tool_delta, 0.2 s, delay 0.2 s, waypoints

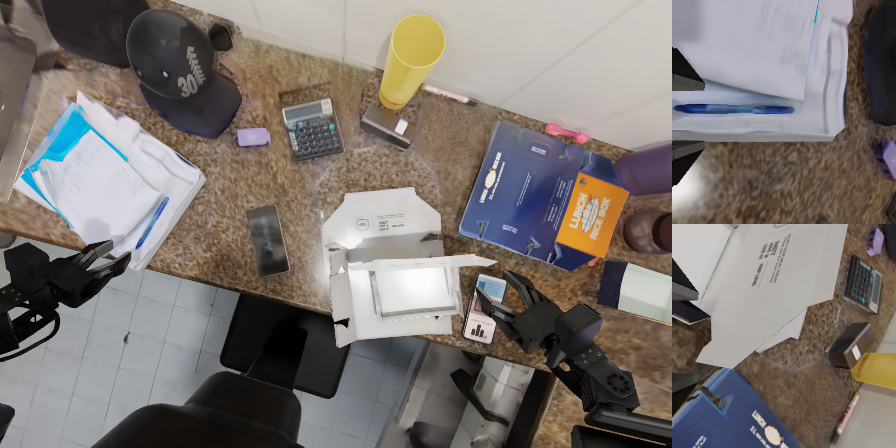R 313 571 -112, -35 73 59, 87 2 50, 56. L -469 629 -54, 30 81 50, 86 0 -51, 39. Camera 724, 0 100 1, 100 0 0

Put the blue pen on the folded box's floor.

R499500501500500500499 L506498529500500501493
